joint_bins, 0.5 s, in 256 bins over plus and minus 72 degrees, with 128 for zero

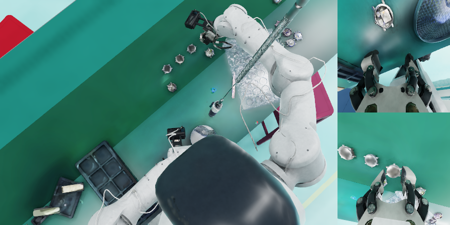R joints -37 -42 32 -44 -31 -25 44, 504 -470 35, 33 12 -94, 35 -94 0, 42. L joints 47 -84 1 -94 49 53 -83, 174 -47 43, 0 0 -100, -58 -82 0, 65. Camera 184 14 1335, 13 -11 -98, -66 -75 0

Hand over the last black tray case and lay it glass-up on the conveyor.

128 128 128 128 128 128 128 0 120 115 120 154 116 121 134 138
